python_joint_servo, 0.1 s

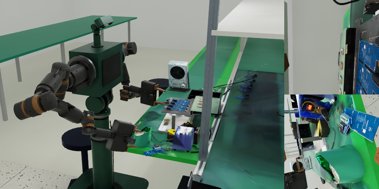R joints -18 18 129 132 99 30 -145, 348 -291 108, 51 76 -41, -23 -34 -91, 72. L joints 79 78 -10 -119 68 69 18, 355 125 180, 96 -29 -2, -3 -5 -100, 71. Camera 867 -1612 857, -33 88 -34, 94 35 0
right.servo_j([-0.320, 0.315, 2.246, 2.311, 1.726, 0.528, -2.528])
right.gripper.move(0.072)
left.servo_j([1.385, 1.364, -0.169, -2.081, 1.194, 1.206, 0.306])
left.gripper.move(0.071)

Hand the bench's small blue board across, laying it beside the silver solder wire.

left.servo_j([1.440, 1.335, -0.192, -2.107, 1.144, 1.129, 0.214])
left.gripper.move(0.072)
